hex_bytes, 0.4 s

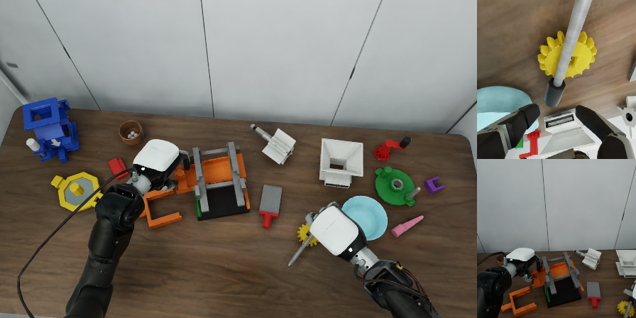R 214 943 283, 18 80 57, -86 -15 49, 37, tips -6 127 182, -7 183 178, -16 123 108, -30 128 112, -51 130 118. L -147 903 395, 29 95 -7, 55 -10 83, 37, tips 48 134 169, 45 188 164, 39 129 100, 54 131 101, 76 130 103. Camera 1005, 0 90 44, 100 0 0

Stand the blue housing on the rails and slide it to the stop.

8008008008008008008BE80080080080080080080080080080080080080080080080C7E860F80F7FB7FE8C9800800800800800800800800800800800800800800800
